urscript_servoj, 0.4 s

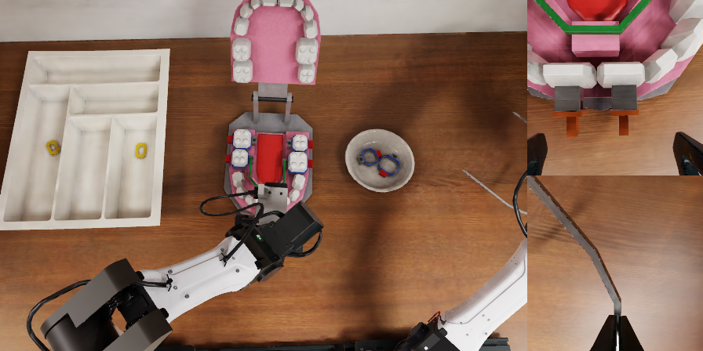R joints -45 142 146 -91 0 -53, 343 -591 138, 4 -4 -100, 13 -99 4, 3. L joints -55 96 51 -22 -22 -45, 256 2 56, 50 -7 -87, -9 -100 3, 81. Camera 32 30 906, 36 -2 -93, -3 -100 1
servoj([-0.7871, 2.4783, 2.5437, -1.5801, -0.0077, -0.9249]) # right
rq_move(247) # right
servoj([-0.9609, 1.6797, 0.8842, -0.3823, -0.3864, -0.7807]) # left
rq_move(34) # left

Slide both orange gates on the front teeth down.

rq_move(255) # right
servoj([-0.9354, 1.7071, 0.8962, -0.3846, -0.3891, -0.7598]) # left
rq_move(30) # left
